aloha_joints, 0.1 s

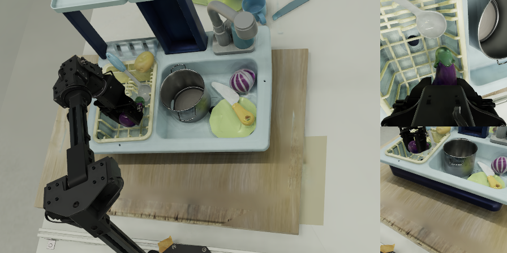R joints 26 18 -4 -8 91 35, 302 122 110, -18 -25 -95, -12 -95 28, 34. Camera -2 -252 814, 35 30 -88, 11 -95 -28
[0.451, 0.322, -0.061, -0.141, 1.580, 0.611, 0.68]

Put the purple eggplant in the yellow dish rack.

[0.464, 0.326, -0.075, -0.132, 1.594, 0.609, 0.00]
